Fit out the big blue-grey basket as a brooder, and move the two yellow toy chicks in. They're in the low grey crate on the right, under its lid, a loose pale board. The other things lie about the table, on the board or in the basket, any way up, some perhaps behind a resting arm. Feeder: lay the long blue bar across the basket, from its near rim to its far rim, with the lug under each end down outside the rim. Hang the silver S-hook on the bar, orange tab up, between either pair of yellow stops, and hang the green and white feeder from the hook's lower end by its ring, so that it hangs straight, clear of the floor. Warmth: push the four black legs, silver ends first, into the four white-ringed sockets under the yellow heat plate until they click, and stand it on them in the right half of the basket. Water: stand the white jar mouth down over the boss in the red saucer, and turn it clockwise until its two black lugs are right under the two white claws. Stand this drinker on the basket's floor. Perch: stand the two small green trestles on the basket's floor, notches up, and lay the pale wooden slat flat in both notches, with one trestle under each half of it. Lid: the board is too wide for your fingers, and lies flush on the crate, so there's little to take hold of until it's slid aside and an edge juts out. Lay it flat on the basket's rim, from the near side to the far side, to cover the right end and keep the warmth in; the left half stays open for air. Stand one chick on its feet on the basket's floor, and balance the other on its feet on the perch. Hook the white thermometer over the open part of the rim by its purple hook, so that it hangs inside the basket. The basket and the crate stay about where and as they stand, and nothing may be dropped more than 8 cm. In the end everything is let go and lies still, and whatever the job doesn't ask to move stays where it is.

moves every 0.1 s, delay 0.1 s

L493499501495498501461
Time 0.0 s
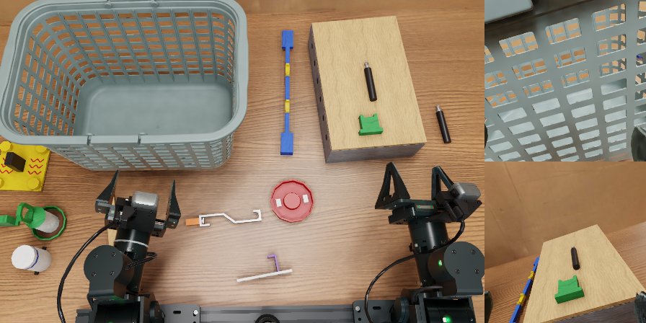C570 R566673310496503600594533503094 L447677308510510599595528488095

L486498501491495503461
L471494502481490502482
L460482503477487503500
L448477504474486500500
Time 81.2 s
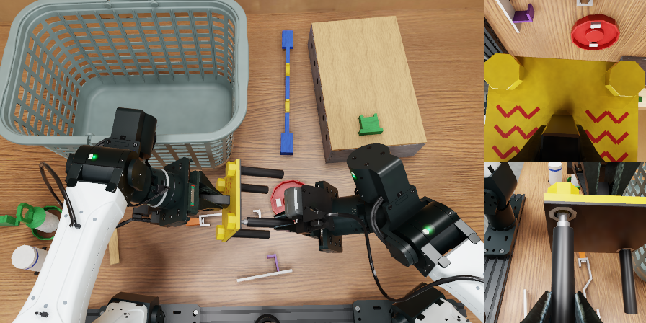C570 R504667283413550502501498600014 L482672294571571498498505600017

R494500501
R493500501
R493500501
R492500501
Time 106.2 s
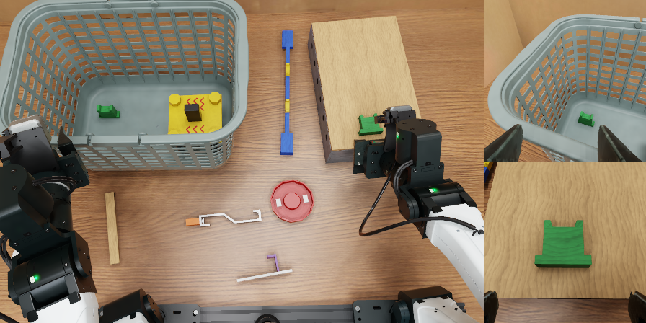C570 R558694330496571570600499507087 L415646313464530588593508536049

L502547469513493497500
L502554480508495495500
L502542490504498496500
L503531495502499496500
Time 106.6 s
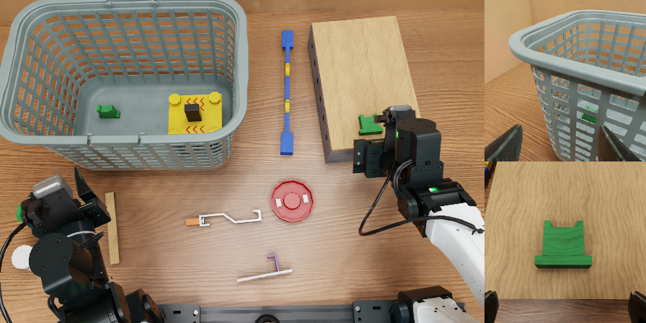C570 R558694331496571570600499507087 L416662303458518589590500543049

L501512498
L500502499
L500496499
L500496499
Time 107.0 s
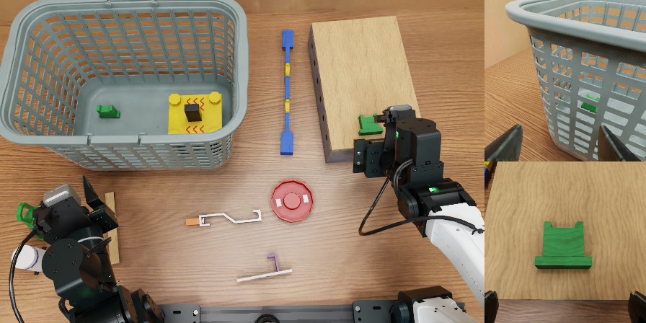C570 R558694331496571570600499507087 L416668302458520588590497544049

L500496499
L500496499
L500498499
hold
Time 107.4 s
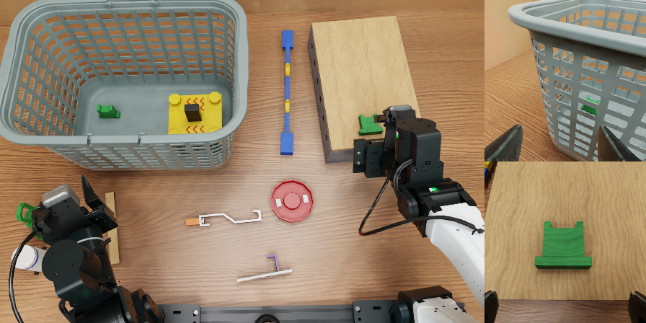C570 R558694331496571570600499507087 L416667302457518588590497544049

hold
hold
hold
R499503505
R499507510500501500500
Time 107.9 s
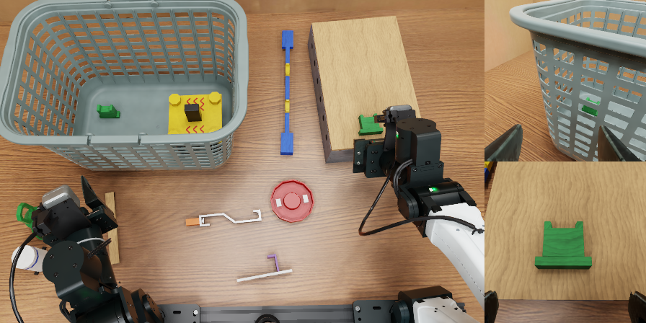C570 R558694331496570571600499507087 L416668302457518588590497544049

R499514515
R500518517
R500518513
R501516508
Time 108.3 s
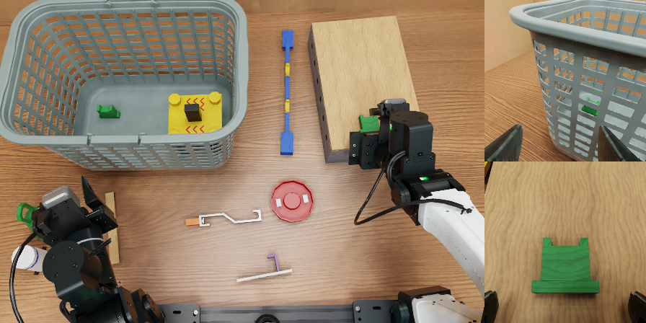C570 R557699337496570571600499507087 L416668302457518588590497544049

R502510503
R502506500
R502504498
R502503498
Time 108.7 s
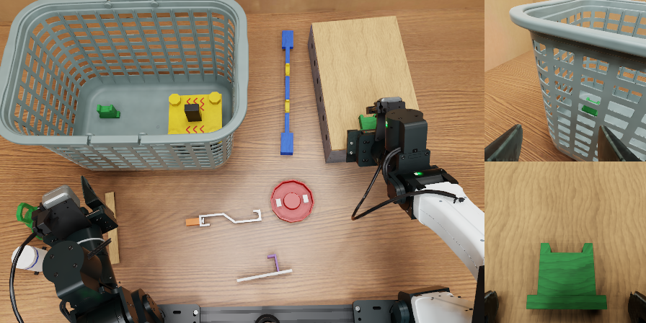C570 R557701338496570571600499506087 L416668302457518588590497544049

R503503498
R502503498
R502503498
R502503498
R502503498
R502503498
R501503498
R501503498
R501503498
R501503498
R500503498
R500502498
R500502498
R500502498
R500502498
R500502498
R500502499
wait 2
R500501499500500500460
R501501500500500500460
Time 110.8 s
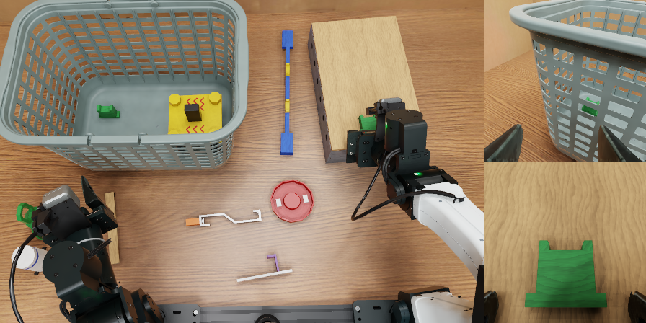C570 R557701338496571571600500506067 L416668302457518588590497544049

R500500500500500500460
R500500500500500500460
R500500500500500500460
R500500500500500500460
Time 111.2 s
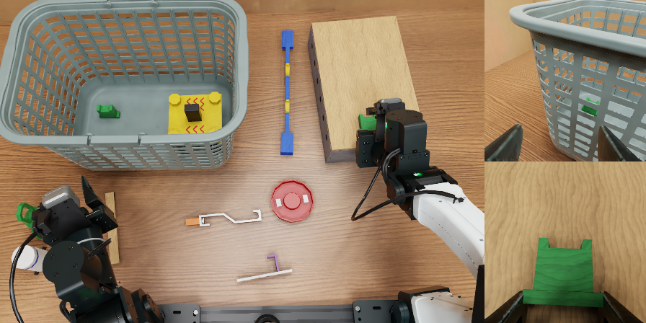C570 R557701338496571571600500506047 L416668302457518588590497544049

R500500500500500500460
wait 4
R500493499 L508494503496506502507
R500485499 L517489506493511503507
R493472499503494498490 L535479509488522505500
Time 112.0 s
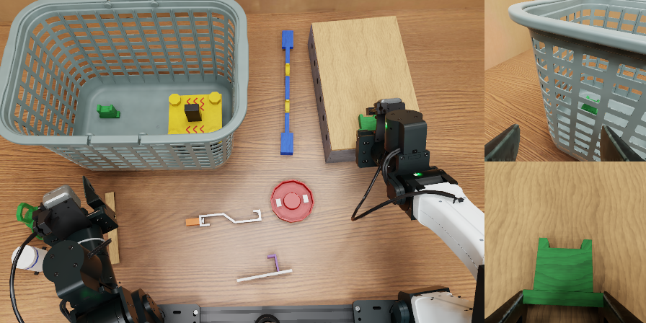C570 R557701338496571570600500506047 L417669302458520589590498543054

R486460502507489497490 L549466512487531507500
R474452503515478494490 L558460510486538509500
R462446505522468491490 L562460507485542510500
R453444501526461488490 L561462504485544511500
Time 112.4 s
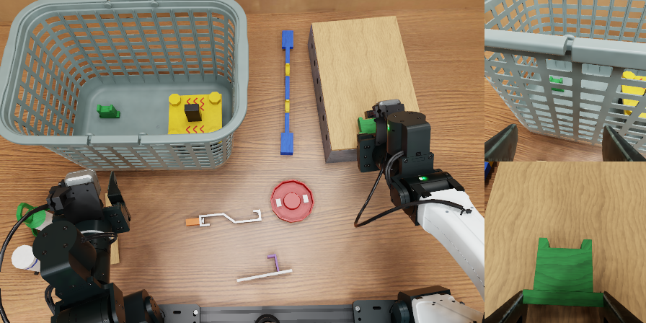C570 R553693336490566574598493519047 L434662304490541591599507508055

R451450493527458485490 L559461503486546511500
R451456484528458482490 L556464503487547510500
R452457480529459481490 L555465504488548508500
R453456475532460480490 L555468506489548504500
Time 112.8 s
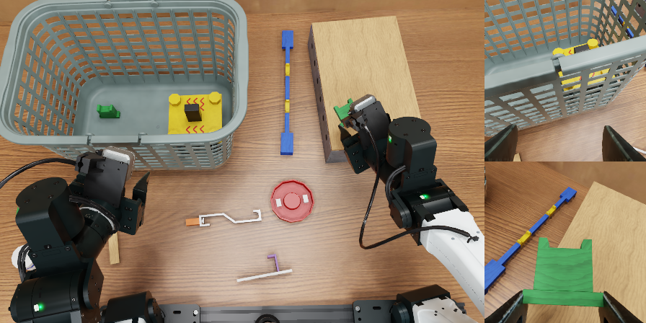C570 R541681335471549582585474546047 L449655304521560577594510467055

R455455472534461480490 L555469507490548500500
R457456468536464480490 L558471509490547494500
R459456466538465480490 L560472511490546489500
R463458464538469481490 L564472514490544484500
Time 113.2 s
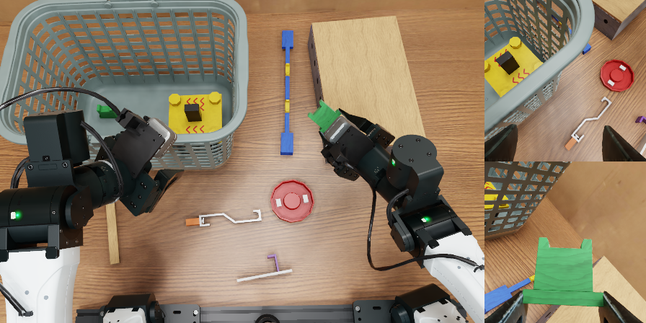C570 R528666327446525580554438556047 L467649307554575538564492424055

R467460462538471482490 L567473517490541480500
R474467468532477486490 L569473521493536477500
R480474474526483489490 L569475523493531476500
R486485482516488492490 L562481519495523479500
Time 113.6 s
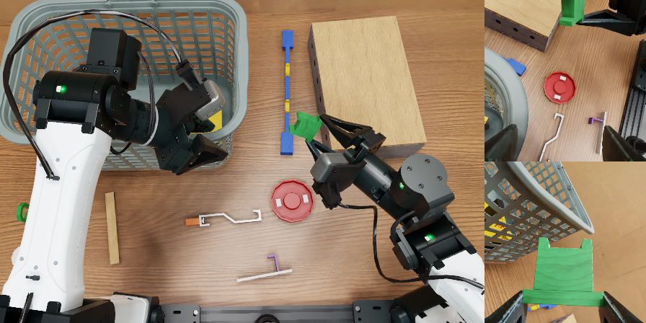C570 R521656320432510573534417544047 L486646313572569504532472410055

R491491487510492495490 L555487516498516481500
R494493491506495498490 L539491507500509486500
R495493492504496499490 L526493501499504490500
R496493493504496499490 L514493499498501493500
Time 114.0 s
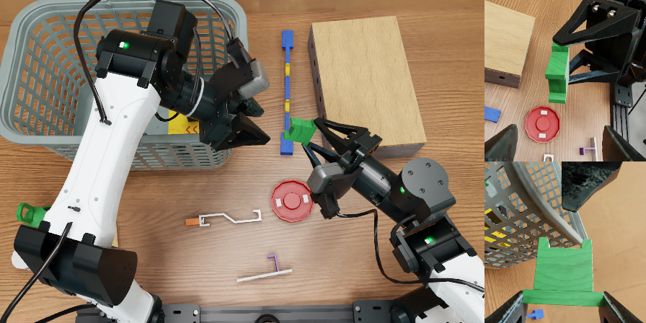C570 R519654319429508570528412539047 L502646318580559489511467406055

R496493493504496500490 L507495497496500495500
R497495494503497500490 L504495497496500496500
R498497496 L503495497497500496500
R499499498 L503494497497500496500
